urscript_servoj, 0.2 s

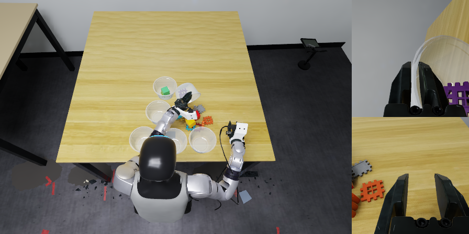R joints -11 -40 -36 -16 37 46 14, 330 -334 132, 96 -6 -27, -6 -100 -1, 30. L joints -72 -11 -1 43 73 -8 -8, 454 -111 192, 82 -56 6, -10 -25 -96, 9. Camera -119 -49 1028, 46 1 -89, 4 -100 1
servoj([-0.1852, -0.6923, -0.6286, -0.2826, 0.6519, 0.7979, 0.2375]) # right
rq_move(163) # right
servoj([-1.2523, -0.1926, -0.0163, 0.7583, 1.2818, -0.1351, -0.1405]) # left
rq_move(228) # left

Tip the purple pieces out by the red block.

rq_move(160) # right
servoj([-1.1910, -0.1796, -0.1354, 0.7493, 1.3310, -0.1335, 0.0321]) # left
rq_move(244) # left
